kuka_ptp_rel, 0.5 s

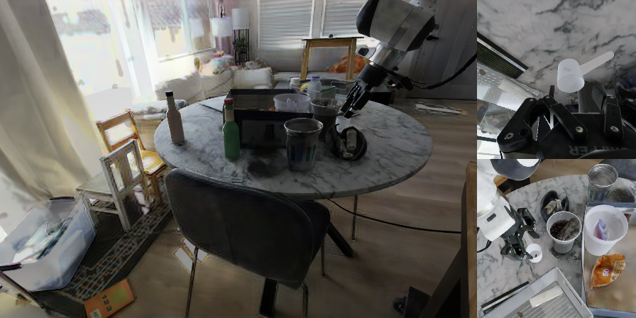R joints -32 20 1 -130 57 153 -111, 506 -262 67, 38 21 -90, -47 88 0, 65. Camera 275 576 338, 58 -65 -49, -76 -65 -5

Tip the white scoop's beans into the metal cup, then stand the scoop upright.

PTP_REL {A1 0.07, A2 -0.02, A3 -0.05, A4 -0.01, A5 -0.12, A6 0.06, A7 0.17}
GRIP(64.9)
